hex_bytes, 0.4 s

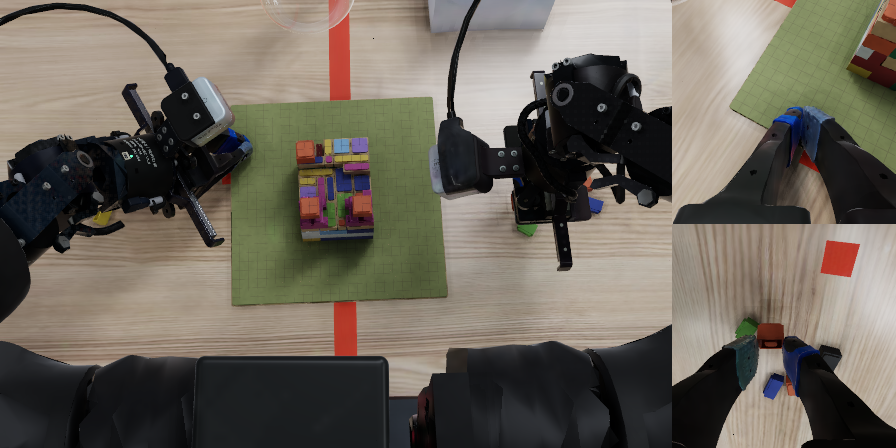R 156 818 271, -5 100 -1, -6 0 100, 14. L -97 836 328, 68 61 40, 50 0 -87, 0. Camera 849, -1 96 29, 100 1 0

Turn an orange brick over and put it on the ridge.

9627E88147E3D40865FFF800800800800800800FFF
